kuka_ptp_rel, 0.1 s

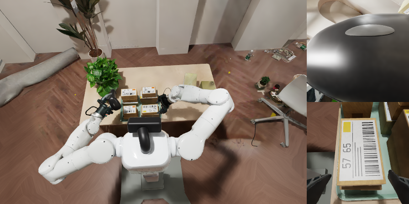R joints 18 -48 -49 -99 64 6 32, 392 -67 123, -2 58 -81, 100 3 0, 81. L joints 143 -26 -110 -119 9 -20 16, 407 257 262, 87 -49 1, -24 -44 -86, 50. Camera -199 -46 1256, 49 1 -87, 0 -100 -2

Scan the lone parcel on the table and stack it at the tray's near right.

R: PTP_REL {A1 3.26, A2 4.96, A3 -1.63, A4 -2.19, A5 -0.57, A6 1.20, A7 0.78}
R: GRIP(82.0)
L: PTP_REL {A1 -1.80, A2 0.81, A3 1.96, A4 3.24, A5 5.98, A6 -1.76, A7 0.26}
L: GRIP(4.6)
